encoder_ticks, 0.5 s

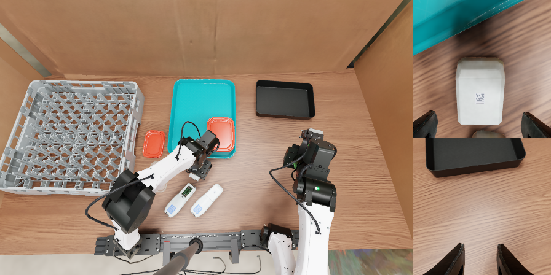R joints -16 57 54 -44 -1 0, 286 -341 234, 68 -22 -70, -29 -96 2, 21. L joints -42 113 79 -56 -1 -12, 272 8 49, -1 0 -100, -51 -86 0, 63. Camera 54 -33 945, 37 0 -93, -4 -100 -1
1871,2697,2665,1548,2040,2050,21,1571,3335,2952,1411,2039,1910,63

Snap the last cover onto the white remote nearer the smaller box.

1871,2697,2665,1548,2040,2050,22,1570,3361,2923,1461,2037,1910,64
